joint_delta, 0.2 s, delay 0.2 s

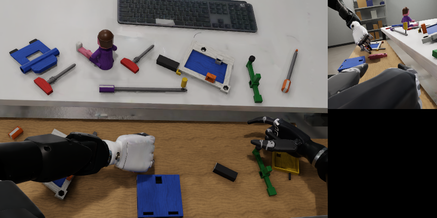R joints -23 -16 -11 38 -1 -2 43, 472 -142 -10, 6 100 -2, 99 -6 -15, 55, tips -22 81 169, -24 151 176, -27 102 120, -46 104 116, -64 103 111. L joints -53 40 -90 12 82 -7 16, 417 143 -73, 49 -1 -87, -4 -100 -1, 43, tips -6 85 166, -5 146 176, 7 99 122, 26 105 118, 44 109 116. Camera 8 192 713, 57 -13 -81, -2 -99 14

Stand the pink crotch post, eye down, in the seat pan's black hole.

R500500500500500500500505t500501500 L505476496553506507533496t500500500i500500500
